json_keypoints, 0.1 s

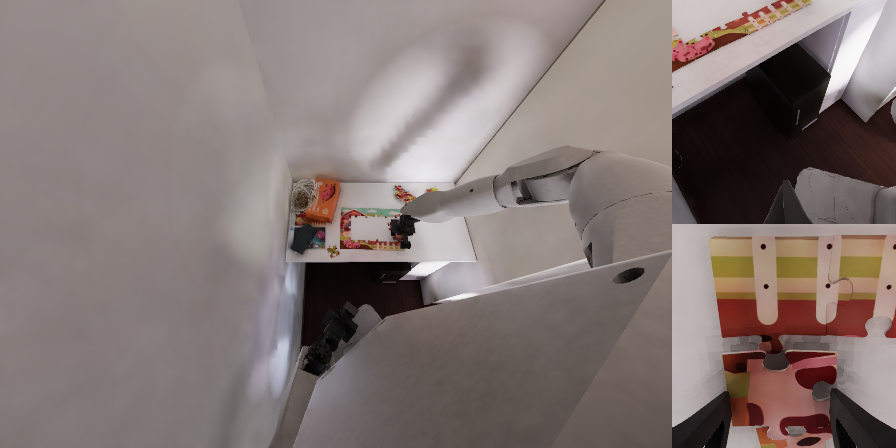R 322 -480 24, -1 -1 -100, 64 77 -2, 51. L 201 -66 181, 20 -75 -63, -97 -25 -1, 0. Base. Head -38 65. Camera 183 7 983, 34 -27 -90, -62 -79 0
{"right": {"points": [323.6, -478.7, 144.5, 299.1, -507.9, 25.2, 344.8, -452.9, 23.8]}, "left": {"points": [176.9, 24.1, 256.6, 190.9, -68.8, 181.4, 210.2, -63.9, 181.5]}, "base": [0.0, 0.0, 0.000], "head": [-0.668, 1.132]}

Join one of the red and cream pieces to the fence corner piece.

{"right": {"points": [320.9, -478.3, 140.7, 297.6, -505.7, 21.6, 340.0, -454.7, 20.0]}, "left": {"points": [176.8, 24.1, 256.8, 190.9, -68.9, 181.6, 210.2, -64.0, 181.7]}, "head": [-0.668, 1.130]}
